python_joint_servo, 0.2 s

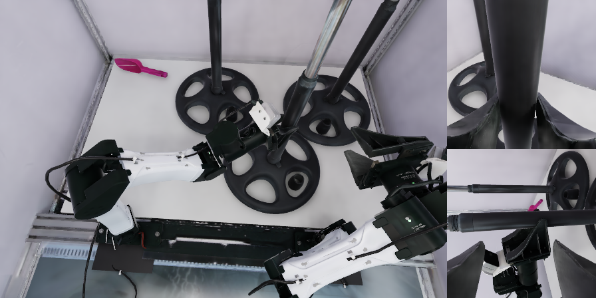R joints -62 31 66 -71 -69 47, 161 -260 361, 96 18 -21, -17 -21 -96, 75. L joints -60 96 56 51 0 0, 259 -143 285, 49 -85 21, -86 -50 0, 37. Camera -107 9 825, 46 2 -89, 6 -100 0
right.servo_j([-1.076, 0.540, 1.156, -1.232, -1.201, 0.817])
right.gripper.move(0.075)
left.servo_j([-1.055, 1.681, 0.985, 0.893, -0.002, 0.000])
left.gripper.move(0.037)

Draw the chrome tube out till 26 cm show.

right.gripper.move(0.076)
left.servo_j([-1.055, 1.681, 0.985, 0.899, -0.003, -0.005])
left.gripper.move(0.000)
